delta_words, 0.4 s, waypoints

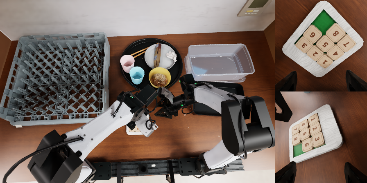R 93 727 192, -79 59 -16, 18 48 86, 59. L -11 699 145, 5 100 4, -70 6 -71, 60. Camera 794, -1 93 37, 100 1 0

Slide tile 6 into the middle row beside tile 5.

R left 4 up 28 away 8 tipaway 4 ccw 1 tipleft 4 open 1 L left 2 up 2 away 1 tipaway 0 open 1
